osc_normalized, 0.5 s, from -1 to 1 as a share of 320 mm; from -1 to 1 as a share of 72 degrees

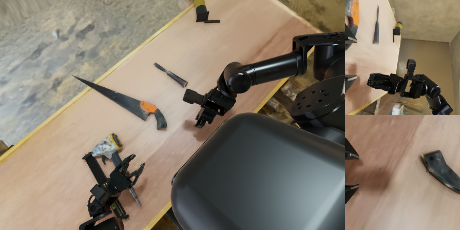R 231 -192 76, 6 35 -93, 44 -85 -29, 36. L 285 116 162, 12 -99 -6, -99 -13 11, 45. Camera 166 39 904, 20 -20 -96, -70 -71 0

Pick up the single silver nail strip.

[0.026, -0.459, -0.005, -0.146, -0.006, 0.203, 0.32, 0.043, -0.084, 0.023, -0.093, -0.078, -0.097, 0.17]
